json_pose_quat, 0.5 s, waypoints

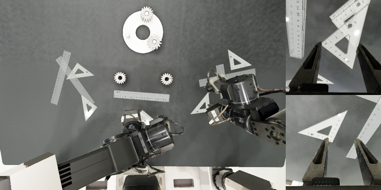R 274 -247 59, -1 0 -100, 48 -88 -1, 42. L 212 21 60, 4 -5 -100, -99 -17 -4, 53. Camera 380 -3 563, -16 1 -99, 1 -100 -1
{"right": {"position": [0.274, -0.247, 0.059], "rotation": [0.003, -0.969, -0.248, 0.005], "gripper": 0.042}, "left": {"position": [0.212, 0.021, 0.060], "rotation": [0.004, 0.763, -0.645, 0.032], "gripper": 0.053}}

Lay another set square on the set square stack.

{"right": {"position": [0.290, -0.306, 0.052], "rotation": [-0.002, -0.993, -0.121, 0.003]}, "left": {"position": [0.205, -0.001, 0.058], "rotation": [0.007, 0.732, -0.681, 0.033], "gripper": 0.040}}
